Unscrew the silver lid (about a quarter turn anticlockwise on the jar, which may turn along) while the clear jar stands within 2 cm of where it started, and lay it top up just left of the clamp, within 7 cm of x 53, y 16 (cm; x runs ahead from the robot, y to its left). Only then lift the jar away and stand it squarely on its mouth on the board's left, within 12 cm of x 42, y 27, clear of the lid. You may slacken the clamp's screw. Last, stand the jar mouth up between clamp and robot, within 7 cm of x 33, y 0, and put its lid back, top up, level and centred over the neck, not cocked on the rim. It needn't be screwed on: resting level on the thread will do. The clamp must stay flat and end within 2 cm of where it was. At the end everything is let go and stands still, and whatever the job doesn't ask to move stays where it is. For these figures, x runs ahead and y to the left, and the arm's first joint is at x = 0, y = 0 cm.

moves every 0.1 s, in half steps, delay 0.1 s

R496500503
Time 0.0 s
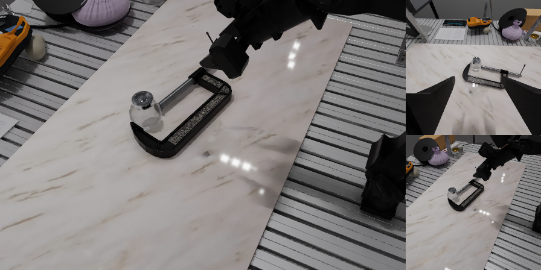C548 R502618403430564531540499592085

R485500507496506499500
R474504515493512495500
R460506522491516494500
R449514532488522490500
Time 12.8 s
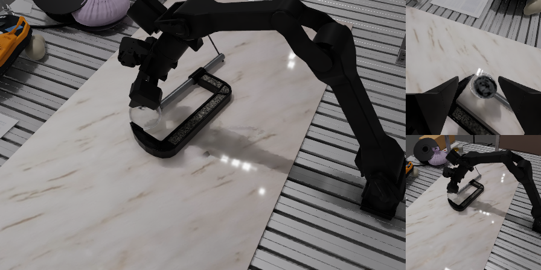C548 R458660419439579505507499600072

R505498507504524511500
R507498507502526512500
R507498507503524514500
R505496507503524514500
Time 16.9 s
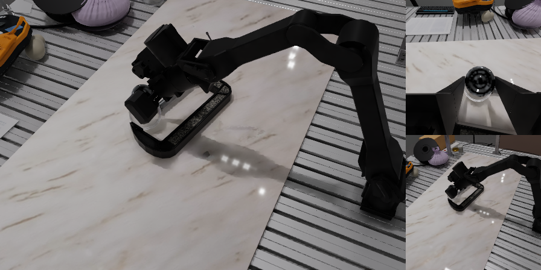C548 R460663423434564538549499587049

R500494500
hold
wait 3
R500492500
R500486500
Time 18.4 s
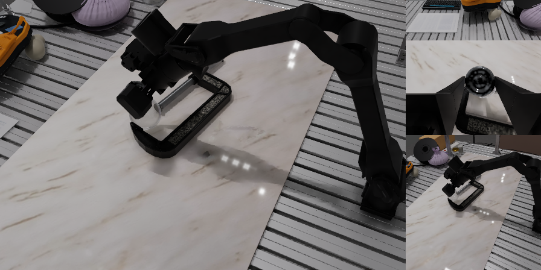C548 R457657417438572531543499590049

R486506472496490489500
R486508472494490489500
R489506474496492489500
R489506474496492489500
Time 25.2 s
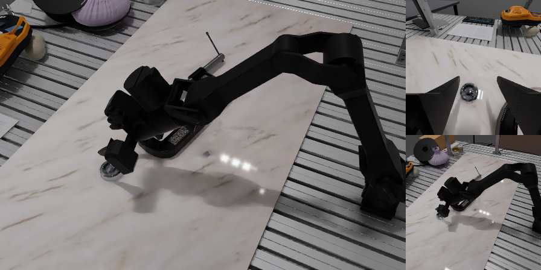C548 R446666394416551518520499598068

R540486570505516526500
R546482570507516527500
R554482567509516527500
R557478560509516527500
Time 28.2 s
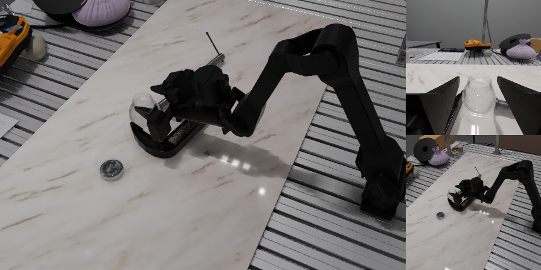C548 R459667423410513541542499591068

R487512509
R485508509
R489504504
R496502503
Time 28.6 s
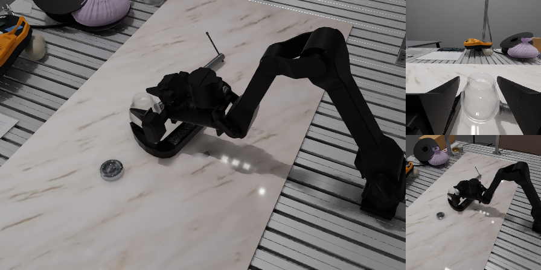C548 R457668424410513541542499591068

R500502502500500498460
R500500500500500500460
R500502500500500500460
R500502500500500500460
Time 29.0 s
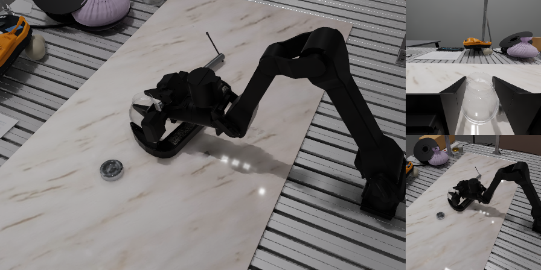C548 R457669424410513542542499591043

R500502498500500500460
R500500500500500500460
R498488500
R498476500
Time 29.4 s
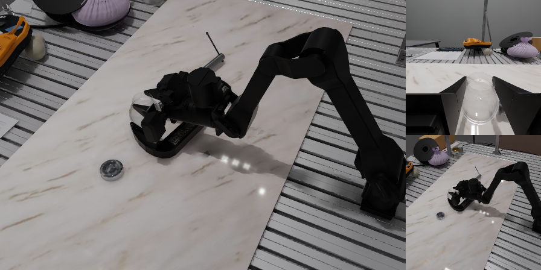C548 R457669424410514542542499591043

R500484500
R500474500
R500466500
R498462500
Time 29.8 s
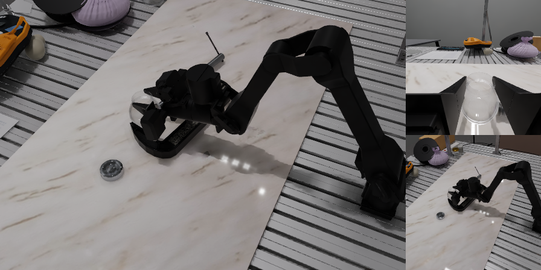C548 R457664424410514542542499591042

R498464500
R498468500
R501468504
R500466502
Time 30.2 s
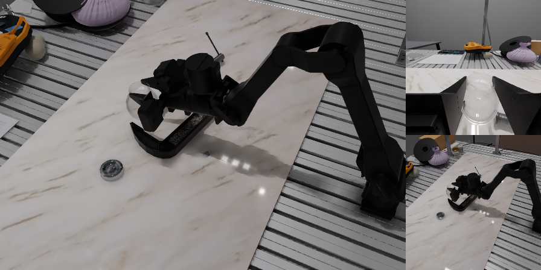C548 R456658424410514541542499591042

R500478500
R500492500
hold
hold
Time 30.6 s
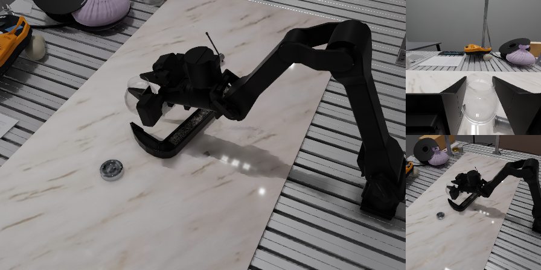C548 R456655424410514541542499591042

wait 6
R499502484498498498490
R501502441494488491490
R507508382492478481490
R523514337491470473490
R544522312492464469490
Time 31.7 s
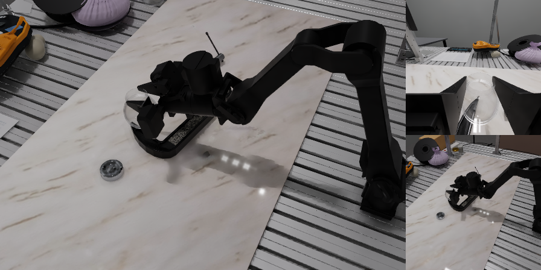C548 R458656404407525528529499596042

R569528311493460465490
R588536326495462464490
R594536355498466468490
R583532394499474476490
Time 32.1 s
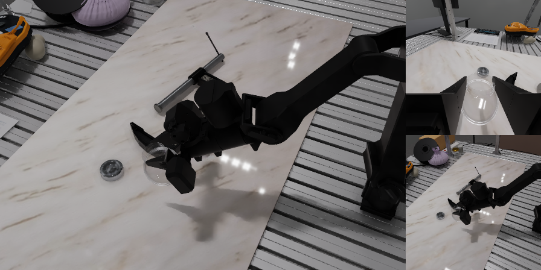C548 R475661368412547503503499600042

R555524440499484484490
R524512475499494494490
R505504495
hold
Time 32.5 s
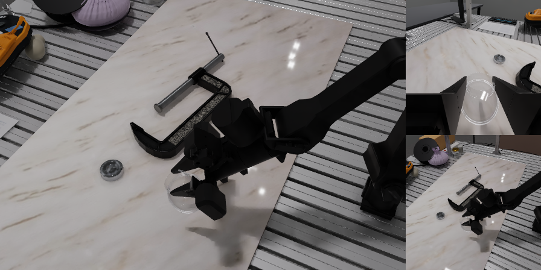C548 R482663361415552497496500600042

hold
R502504502
hold
hold
hold
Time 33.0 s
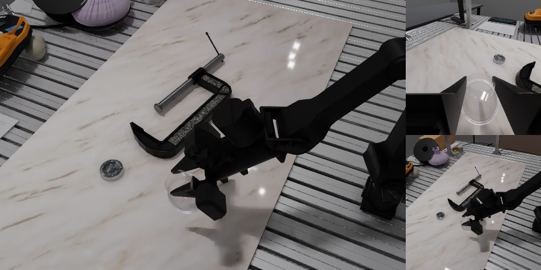C548 R483663361415552497496500600042

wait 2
R498504500502500491490
R496506499501500484490
R492510500500500471490
R490514502501500461490
R490514500502500457490
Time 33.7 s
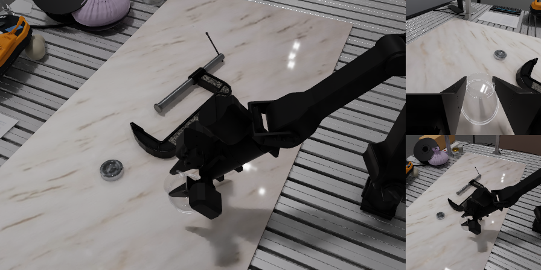C548 R482665361426567498496499600042

R489514498502500459490
R490516500502500459490
R490516500502500459490
R492516500500500459490
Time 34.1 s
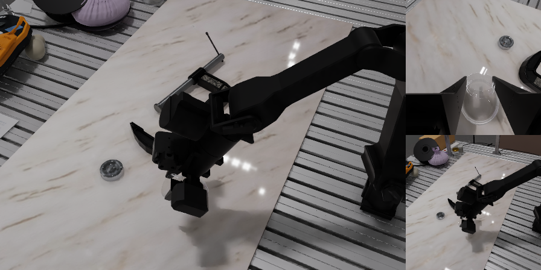C548 R480668361448586498496499600042

R494516501500500459490
R496518499502500459490
R498518500502500461490
R498512500501500475490
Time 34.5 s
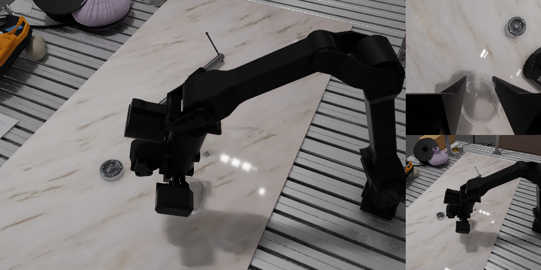C548 R480671361474597500495499600042

R498510500500500478490
R498512500499500476490
R498512498501500473490
R504514499501500473490
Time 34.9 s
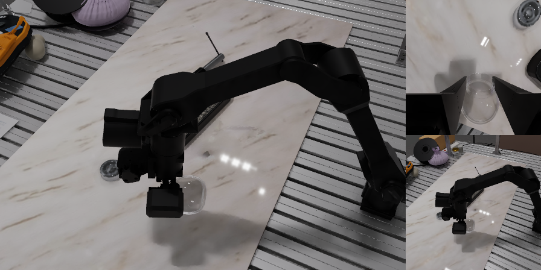C548 R480673361491600500496499600042

R498510500502500479490
R498508502500500482490
R498508500500500482490
R498506500500500488490
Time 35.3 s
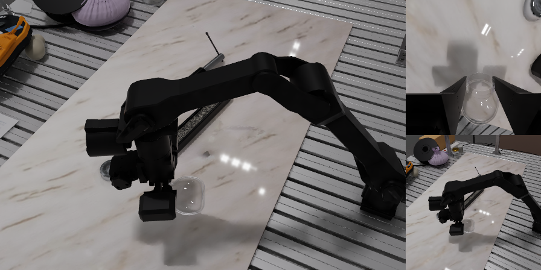C548 R479675361504600501495499600042

R500506500500500490490
R500506498500500490490
R500508500500500490490
R502508500500500490490
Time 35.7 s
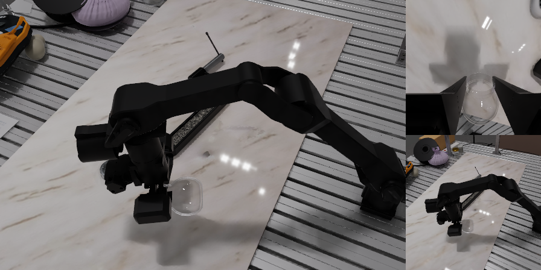C548 R479677361512599501495500600042

R500508500500500490490
R500508500501500494490
R500508500
R500508500
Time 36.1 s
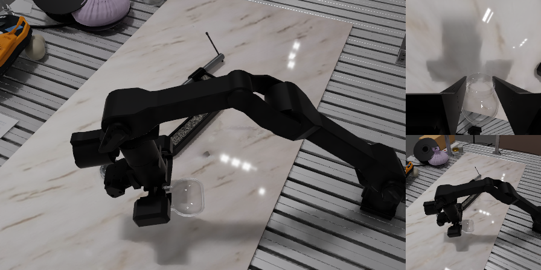C548 R480678361516599501495500600042

R500506500
hold
R500502500500500500540
R502502500500500500540
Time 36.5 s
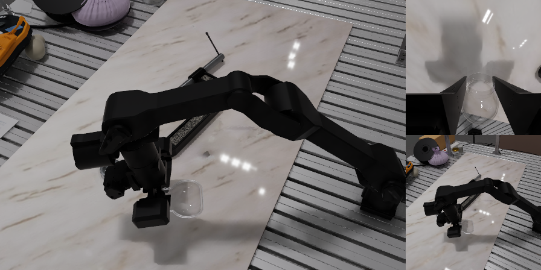C548 R479679361516599501495500600043

R500500500500500500540
R500500500500500500522
hold
hold
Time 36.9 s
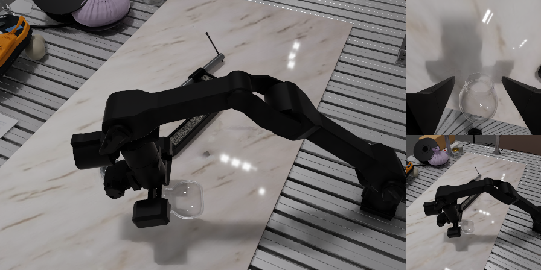C548 R479679361516599501495500600086

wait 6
R504500499499500506500
R506500499499500515500
R512502500499500525500
R514500499498500531500
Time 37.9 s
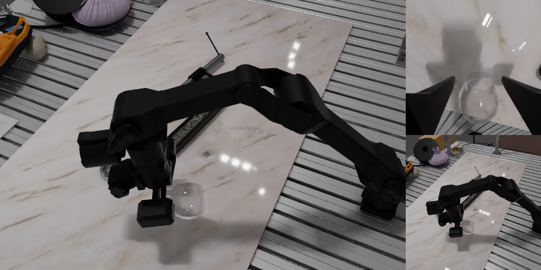C548 R481679361508600501495499600086

R512502500499500525500
R510500500500500522500
R510502500498498523500
R512502500498500523500
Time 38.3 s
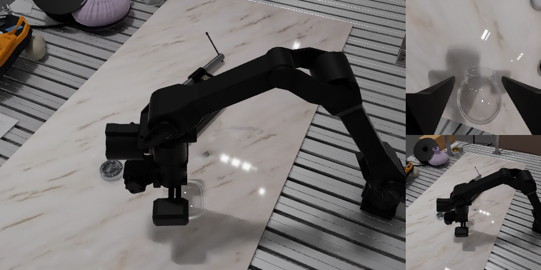C548 R483679361492600500495500600086

R508502498499500515500
R508500500501500514500
R506500501499498516500
R506502501500500518500
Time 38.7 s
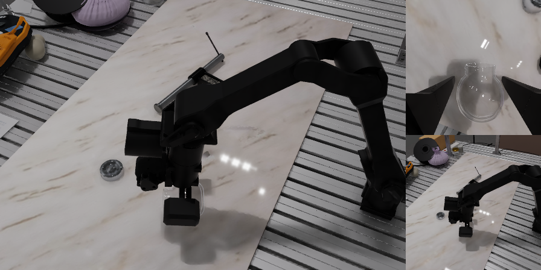C548 R485680361478598499495500600086

R508502498499500516500
R506500499501500514500
R506500501499500515500
R508500500499500516500
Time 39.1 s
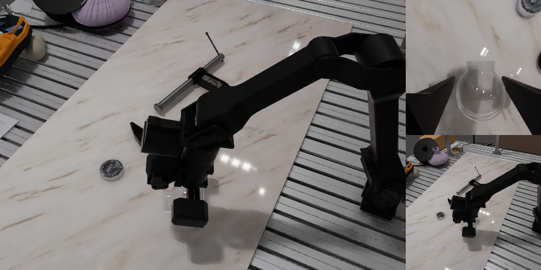C548 R486680361468595499495499600086

R508500498500500520500
R508502500500500518500
R508502498499500525500
R504498499498500531500
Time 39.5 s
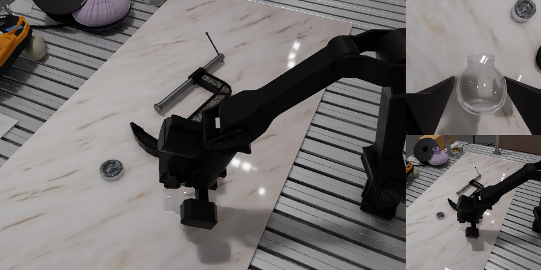C548 R488680361454589499495499600086

R506500501499500525500
R502498500499500527500
R502498500498500533500
R500498500499500539500
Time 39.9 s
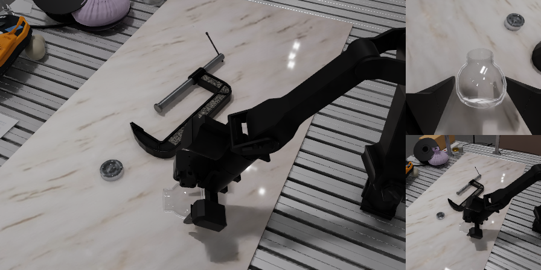C548 R488680361437577498495499600086

R498496500498500539500
R498498500498500539500
R498496498498498539500
R498496498499500539500
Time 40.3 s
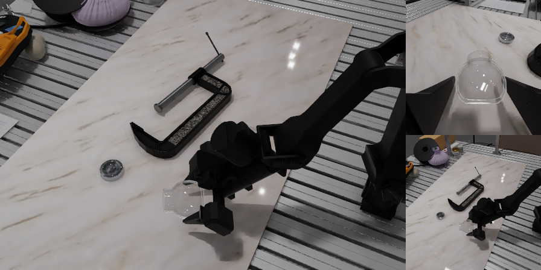C548 R487679361418557497495499600086

R498496500499500539500
R500498498498500539500
R498498500498500539500
R500498500500500531500
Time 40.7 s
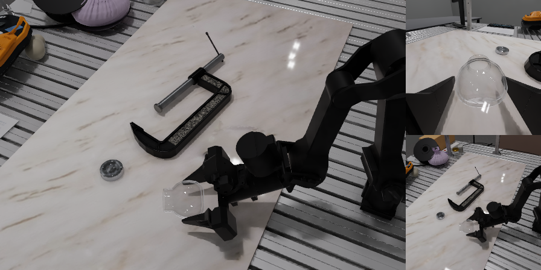C548 R486679361405532496496499600086

R500498500500500522500
R500502500500500510500
hold
hold
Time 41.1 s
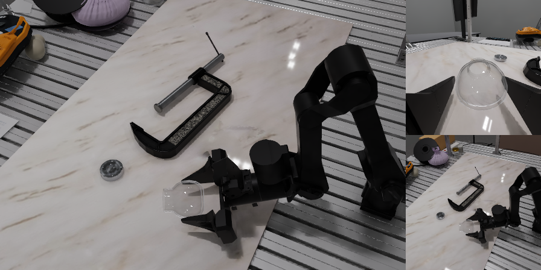C548 R485679361403523496496499600086

hold
hold
R502498500
R506496501
R504498501
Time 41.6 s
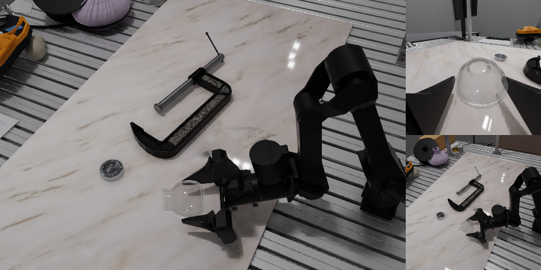C548 R486678361403523496496499600086

hold
R500498500500500500492
R500498500500500500492
R500500500500500500485
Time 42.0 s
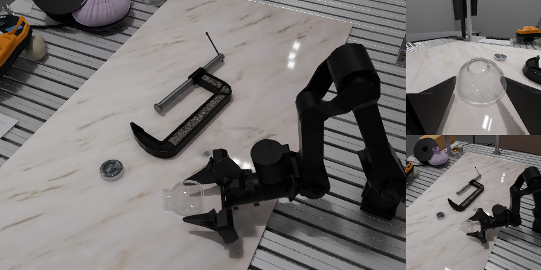C548 R486678361403523496496499600076

R500500500500500500485
R500500498500500500485
R500500500500500500485
R500500500500500500492
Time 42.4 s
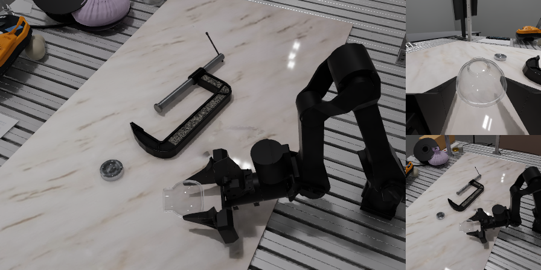C548 R486678361403523496496499600073

R500500500500500500492
R500496500500500492492
R498490500501500484490
R498484500500500471490
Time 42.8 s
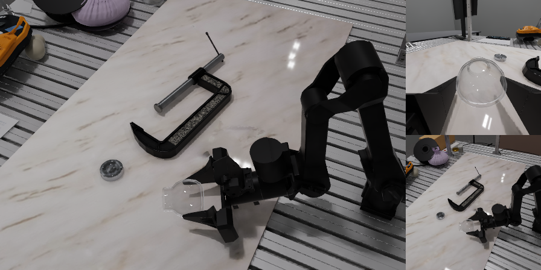C548 R487678361405529496496499600073

R498480500501500465490
R496482501502500461490
R496486501502500459490
R496488499501500461490
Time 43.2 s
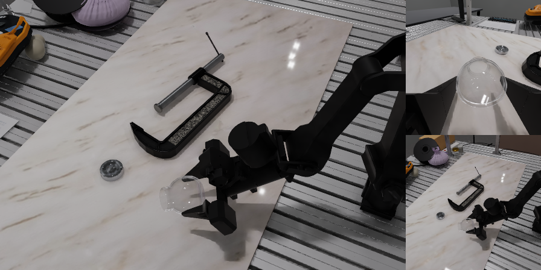C548 R486675361416553497496499600073

R496488499501500461490
R494488501502500461490
R494488501502500461490
R496492501502500459490
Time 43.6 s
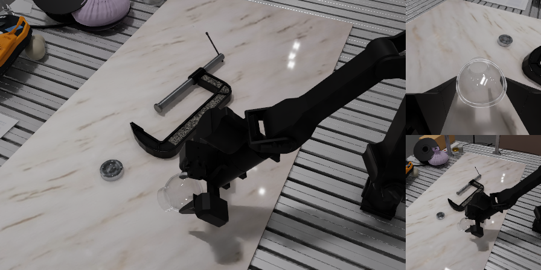C548 R486673361433575497495499600073

R496494501500500459490
R496496499501500461490
R496498501502500461490
R496500501502500459490
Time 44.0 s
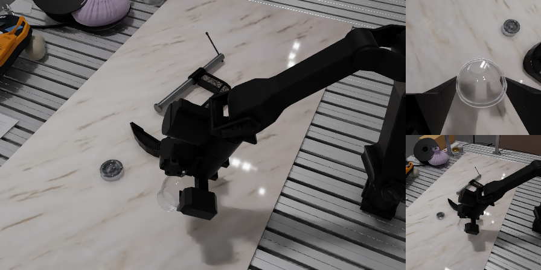C548 R486672361457590498495500600073

R496500501502500459490
R496500499502500461490
R496500501502500461490
R496502501502500461490
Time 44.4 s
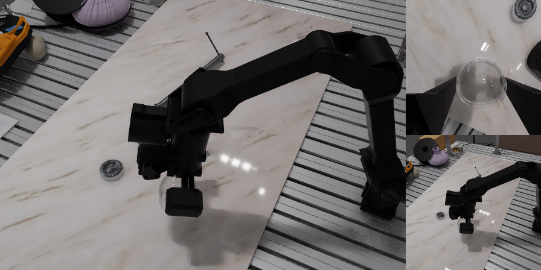C548 R485672361484599500495500600073

R498504500501500461490
R500506500500500469490
R500506500501500475490
R498508498502500477490
